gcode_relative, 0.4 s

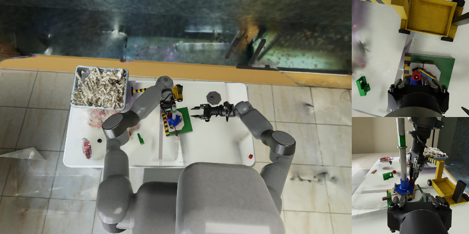R 519 -46 136, 3 90 -43, 100 -3 -1, 44. L 520 95 97, -17 -5 -98, 34 -94 -1, 31. Camera 70 47 1388, 32 0 -95, 5 -100 1

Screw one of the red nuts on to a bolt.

T1 G91 G1 X0.0 Y0.0 Z0.0 A0.0 B0.0 C0.0 S45.4
T2 G91 G1 X-0.2 Y-1.5 Z14.9 A-0.4 B0.0 C0.6 S31.5
